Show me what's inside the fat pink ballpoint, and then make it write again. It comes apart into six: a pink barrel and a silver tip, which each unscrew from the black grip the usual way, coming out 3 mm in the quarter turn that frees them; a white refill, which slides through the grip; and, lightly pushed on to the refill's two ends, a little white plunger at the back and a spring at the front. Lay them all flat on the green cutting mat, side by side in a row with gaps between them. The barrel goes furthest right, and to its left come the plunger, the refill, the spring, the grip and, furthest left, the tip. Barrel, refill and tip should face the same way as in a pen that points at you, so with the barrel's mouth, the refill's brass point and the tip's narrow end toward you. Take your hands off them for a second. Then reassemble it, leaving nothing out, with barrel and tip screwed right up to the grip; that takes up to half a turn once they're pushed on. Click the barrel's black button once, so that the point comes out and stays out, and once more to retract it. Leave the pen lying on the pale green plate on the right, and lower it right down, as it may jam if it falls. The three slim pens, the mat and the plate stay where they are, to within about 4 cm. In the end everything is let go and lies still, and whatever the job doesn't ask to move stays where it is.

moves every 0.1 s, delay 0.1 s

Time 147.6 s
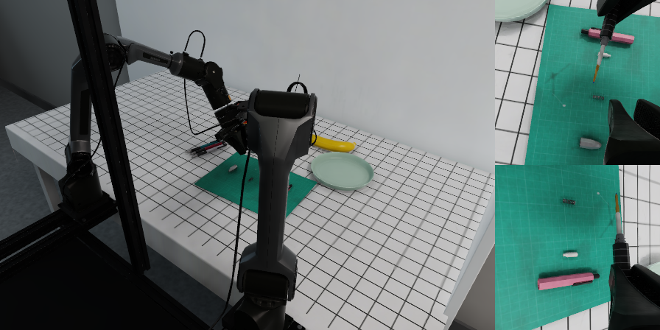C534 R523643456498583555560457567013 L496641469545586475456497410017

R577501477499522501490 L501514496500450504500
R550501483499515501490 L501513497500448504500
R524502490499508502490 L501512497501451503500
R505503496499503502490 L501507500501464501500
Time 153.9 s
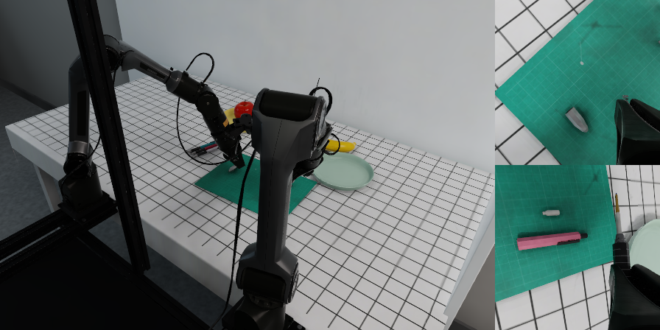C534 R533644451502584554567459562013 L493653472543590503513497401005

R469494505501490499490 L495485507502540492500
R462494506501487499490 L492484507501547492500
R461494507501487499490 L493484505500545493500
R463495507500488499490 L495485502500541493500
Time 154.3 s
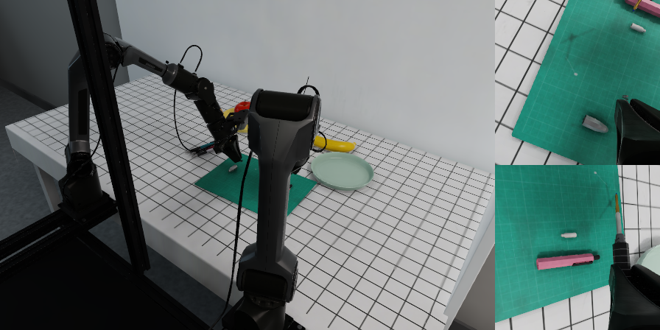C534 R524644453497584554560458568013 L491650475546587484469499405005

R468495507500491500490 L498487500500532494500
R474495509501493500490 L501489497500525495500
R481496510501496499490 L505489495499514497500
R485498511 L508490493498507498500
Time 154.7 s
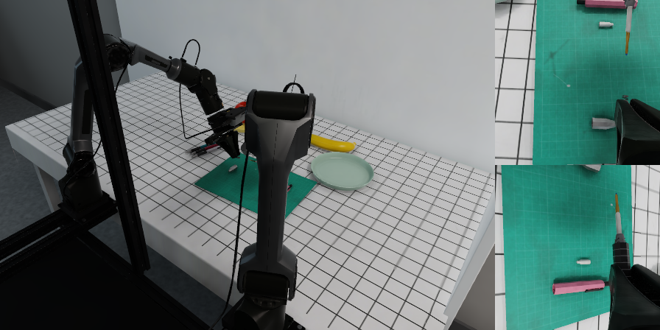C534 R514643455491584554554459573013 L490648475542585469438501421005

R491499509 L507491495498503498500
R496498507 L505493495
R498496505 L504493496
R499496505 L504493496
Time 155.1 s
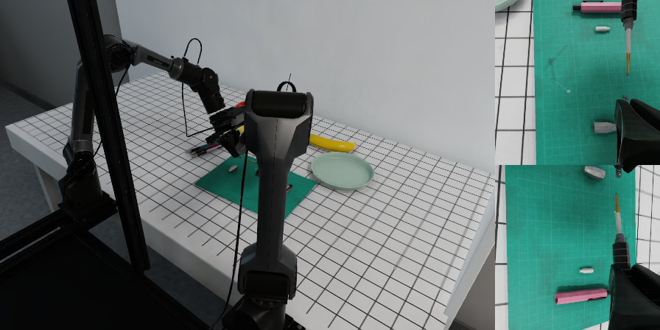C534 R511644456491585553554459574013 L491648475541585467436501423005

R499496505 L504493496
R499497504 L504493496
R499498502 L503494496
L502496497
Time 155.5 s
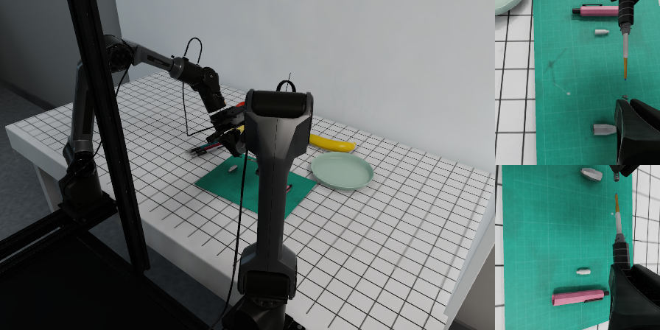C534 R511643457492584553553459574013 L492647474541585466436501423005

L501498499
hold
hold
hold
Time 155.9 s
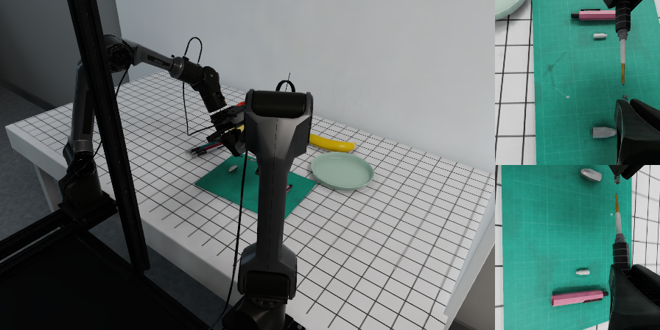C534 R511643458492584554553458574013 L492646474542584465435501424005

hold
R499499501
R498499501501500501490
R496500502
R496501503
R496501502
R498501501
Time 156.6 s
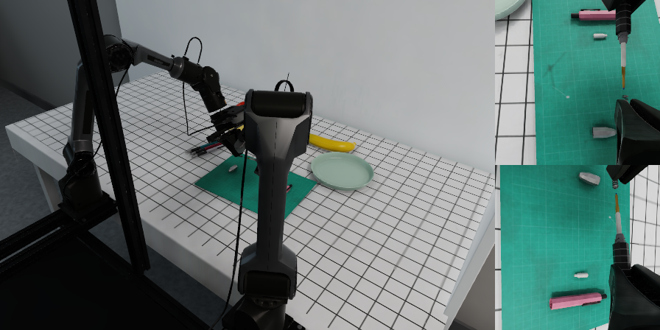C534 R510643458492583555553457573013 L492646474542584465435501424005

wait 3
R499501501
R498500501
R497500502
R497500502
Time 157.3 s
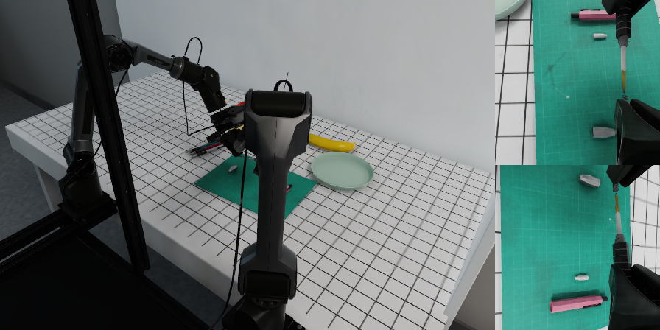C534 R510643459491583555553458573013 L492646474542584465435501424005

R497501502
R498501502
R498501502
R498501502
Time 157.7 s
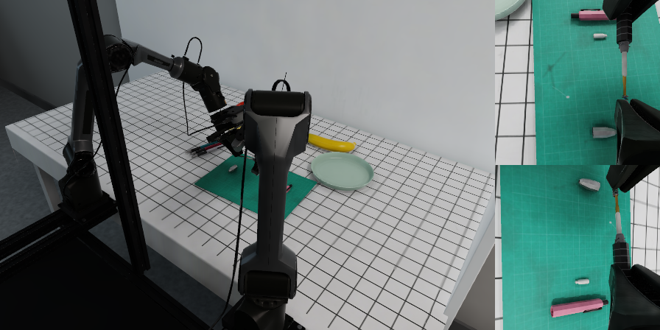C534 R509643459491583555554458573013 L492646474542584465435501424005

R498500501
hold
hold
hold
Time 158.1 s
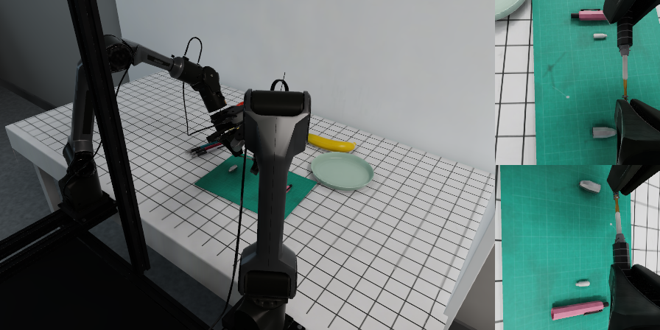C534 R508643460491583554554458573013 L492646474542584465435501424005

hold
L503499497
L507498494
L510498491
L512498489
